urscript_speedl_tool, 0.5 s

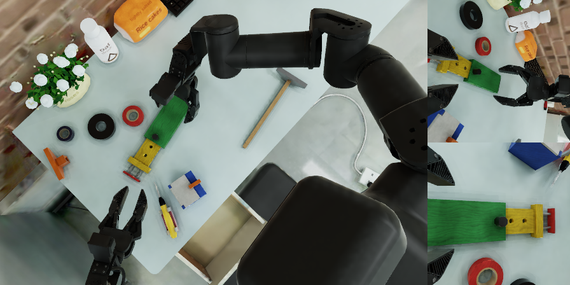R -125 958 250, -25 87 -42, -85 1 52, 88. L -203 861 13, 17 47 87, 98 0 -19, 37. Camera 998, 0 99 17, 100 0 0

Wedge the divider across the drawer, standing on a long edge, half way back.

speedl(in_tool([-0.004, 0.000, 0.000, 0.00, 0.00, 0.00]), a=5) # right
rq_move(47) # right
speedl(in_tool([0.000, 0.000, 0.000, 0.00, 0.00, 0.00]), a=5) # left
rq_move(170) # left
